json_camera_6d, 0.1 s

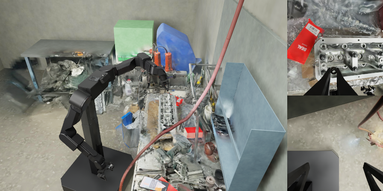R -287 652 1777, 41 83 37, -36 52 -77, 99. L 202 -56 1835, 36 87 34, -9 39 -92, 11. Base. Camera 1214, 0 -83 -56
{"right": {"position": [-0.287, 0.652, 1.777], "rotation": [0.837, -0.180, -0.517, -0.364, 0.523, -0.771], "gripper": 0.099}, "left": {"position": [0.202, -0.056, 1.835], "rotation": [0.927, -0.304, -0.218, -0.086, 0.393, -0.916], "gripper": 0.011}, "base": [0.000, 0.000, 0.000]}

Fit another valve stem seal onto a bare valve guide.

{"right": {"position": [-0.287, 0.652, 1.777], "rotation": [0.837, -0.180, -0.517, -0.364, 0.523, -0.771], "gripper": 0.099}, "left": {"position": [0.200, -0.033, 1.824], "rotation": [0.924, -0.319, -0.212, -0.076, 0.391, -0.917], "gripper": 0.006}, "base": [0.000, 0.000, 0.000]}
